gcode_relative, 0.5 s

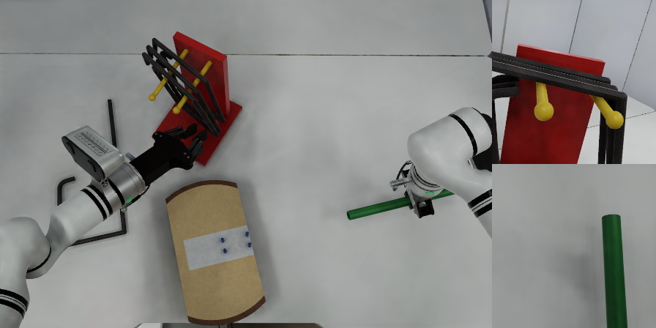R 379 -321 63, 5 -21 -98, -97 -23 0, 18. L 478 80 141, 68 -67 -30, -63 -74 22, 18. Camera 156 -1 864, 34 -1 -94, 0 -100 1

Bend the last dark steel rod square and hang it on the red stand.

T1 G91 G1 X0.0 Y0.0 Z0.0 A0.0 B0.0 C0.0 S0.0
T2 G91 G1 X-17.0 Y23.0 Z-0.7 A0.7 B4.3 C0.7 S19.0
